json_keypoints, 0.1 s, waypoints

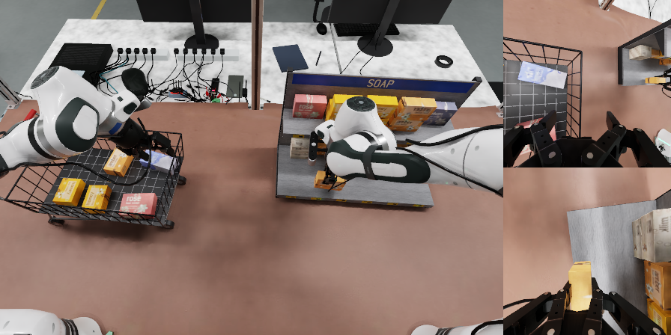R 512 -245 143, -1 4 -100, 99 -15 -1, 34. L 476 289 307, 10 -40 -91, -8 -92 39, 89. Camera -6 10 1011, 54 1 -84, 2 -100 0
{"right": {"points": [513.0, -248.9, 262.8, 485.7, -240.5, 143.2, 539.2, -248.5, 142.6]}, "left": {"points": [464.1, 337.4, 416.7, 471.5, 239.3, 328.8, 480.5, 339.3, 285.9]}}

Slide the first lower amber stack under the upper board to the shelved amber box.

{"right": {"points": [511.2, -264.4, 244.7, 500.5, -263.7, 124.8, 520.7, -265.0, 124.7]}, "left": {"points": [459.6, 373.4, 411.4, 466.4, 277.0, 321.8, 474.7, 377.6, 280.6]}}
